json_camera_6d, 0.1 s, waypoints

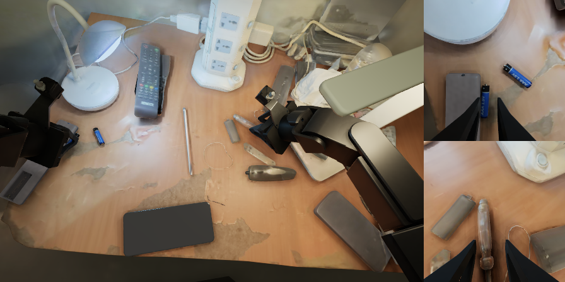R 113 -38 537, -50 -11 86, 61 -75 26, 35. L -296 -4 452, 5 -2 100, 93 37 -3, 20. Camera 480, 13 -39 -91
{"right": {"position": [0.113, -0.038, 0.537], "rotation": [-0.610, -0.656, -0.445, 0.613, -0.746, 0.260], "gripper": 0.035}, "left": {"position": [-0.296, -0.004, 0.452], "rotation": [0.371, -0.928, -0.036, 0.927, 0.373, -0.035], "gripper": 0.020}}

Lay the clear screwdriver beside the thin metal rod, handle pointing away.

{"right": {"position": [0.106, -0.036, 0.540], "rotation": [-0.619, -0.649, -0.441, 0.604, -0.753, 0.261], "gripper": 0.036}, "left": {"position": [-0.298, 0.004, 0.458], "rotation": [0.370, -0.929, -0.023, 0.928, 0.370, -0.039], "gripper": 0.020}}
